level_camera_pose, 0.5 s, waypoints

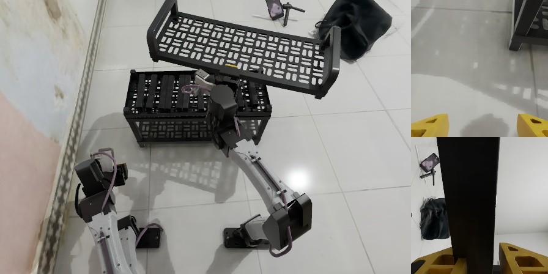R 87 501 535, 28 -7 96, -1 -100 -7, 18. L -322 780 334, -13 65 75, 99 -1 17, 47. Camera 940, 1 86 51, 100 -2 0
R522625384528493596499400493018 L419695333487565575599499517047

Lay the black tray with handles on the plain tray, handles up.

R503633381505494600500400494000 L419695333488565575599499517047
